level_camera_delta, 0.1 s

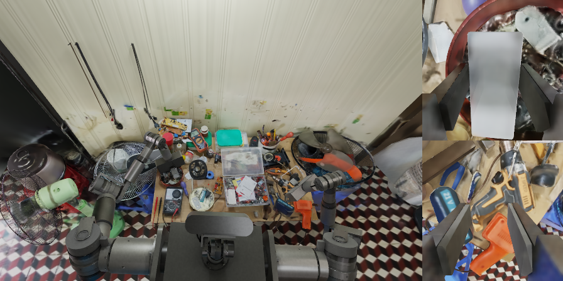R 462 1124 443, 1 96 29, 79 -18 59, 26. L -182 1258 596, 15 99 -8, -92 10 -39, 35. Camera 1330, 2 83 55, 100 -3 0

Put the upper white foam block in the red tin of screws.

R500500500500500500499 L499514500500500500495
